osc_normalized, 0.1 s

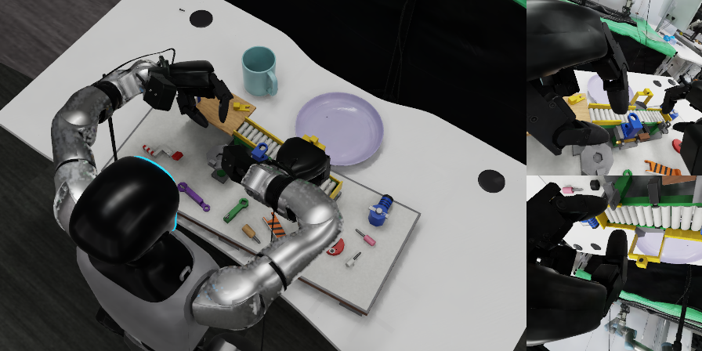R 350 -52 164, 20 -4 -98, 96 19 19, 25, tips -9 68 131, -8 102 129, -48 45 62. L 331 130 224, -24 -57 -79, -65 69 -31, 24, tips 5 -74 130, 7 -101 130, -40 -46 63. Camera -286 -384 1383, 42 27 -86, 55 -84 0

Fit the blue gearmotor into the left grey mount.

[0.019, -0.061, -0.017, -0.037, -0.004, 0.053, 0.25, -0.001, -0.010, 0.002, -0.002, 0.008, 0.002, 0.000, 0.000, 0.000, 0.000, 0.000, 0.000, 0.000, 0.000, 0.000, 0.56, 0.000, 0.000, 0.000, 0.000, 0.000, 0.000, 0.000, 0.000, 0.000]
